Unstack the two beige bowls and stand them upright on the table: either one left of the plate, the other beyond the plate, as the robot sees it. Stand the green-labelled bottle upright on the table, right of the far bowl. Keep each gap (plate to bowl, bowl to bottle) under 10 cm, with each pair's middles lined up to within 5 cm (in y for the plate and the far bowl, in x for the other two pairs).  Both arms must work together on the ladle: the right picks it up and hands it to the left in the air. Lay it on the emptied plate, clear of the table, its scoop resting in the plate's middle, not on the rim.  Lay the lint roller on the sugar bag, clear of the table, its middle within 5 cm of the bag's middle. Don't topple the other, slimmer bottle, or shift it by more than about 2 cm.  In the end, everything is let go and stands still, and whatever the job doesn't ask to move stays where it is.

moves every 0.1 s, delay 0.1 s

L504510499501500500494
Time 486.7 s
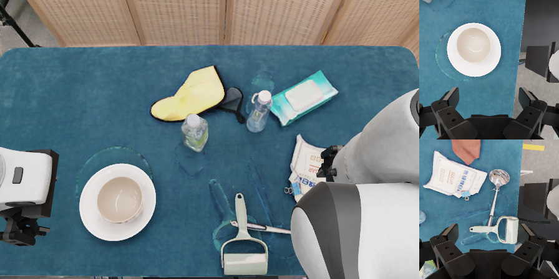C570 R553646274502600496502495400085e555558159 L427645273502600499503499400085e431560155

L508520499502500500494
L514534498503500500486
L519545496503500501490
L521546494503500501493
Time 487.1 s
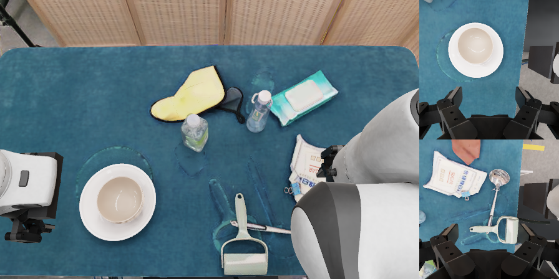C570 R553646274502600496502495400085e555558159 L428649273501600502503502400072e431559155

L522548494503500500490
L522548495504500500490
L521547496504499500493
L521549495503499500489
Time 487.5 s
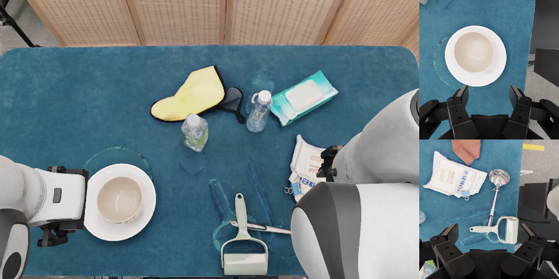C570 R553646274502600496502495400085e555558159 L433661272500600506502506400058e431559156

L522550495503499500489
L521549495503499500492
L516536495
L515532496501499500492
